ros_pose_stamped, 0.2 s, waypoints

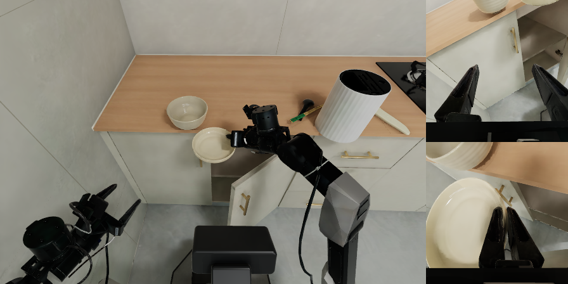R 409 -32 249, 62 59 -51, 40 -81 -44, 9. L 190 254 263, 90 -38 -23, -43 -86 -27, 71. Camera -64 20 753, 66 1 -75, 0 -100 -1
right_pose: {position: {x: 0.4091, y: -0.0316, z: 0.2489}, orientation: {x: -0.865, y: -0.096, z: -0.394, w: 0.297}}
right_gripper: {position: 0.0095}
left_pose: {position: {x: 0.1896, y: 0.2538, z: 0.2629}, orientation: {x: 0.739, y: -0.261, z: 0.620, w: 0.038}}
left_gripper: {position: 0.0707}

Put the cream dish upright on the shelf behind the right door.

right_pose: {position: {x: 0.4098, y: -0.0308, z: 0.2470}, orientation: {x: -0.866, y: -0.096, z: -0.391, w: 0.297}}
right_gripper: {position: 0.0000}
left_pose: {position: {x: 0.2050, y: 0.2317, z: 0.2776}, orientation: {x: 0.733, y: -0.303, z: 0.607, w: 0.048}}
left_gripper: {position: 0.0631}
